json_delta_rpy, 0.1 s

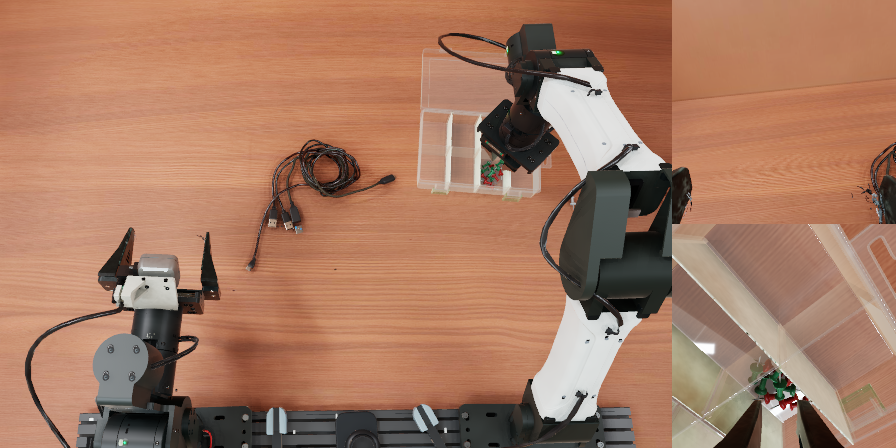R 404 -240 51, 0 0 -100, -71 -70 0, 18. L 244 240 173, 100 -3 -9, -4 -99 -13, 93. Camera 43 19 881, 30 1 -96, -1 -100 -1

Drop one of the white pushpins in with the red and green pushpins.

{"right": {"rotation": {"roll": 0.1, "pitch": -0.2, "yaw": 0.1}, "grip": 0.19}}
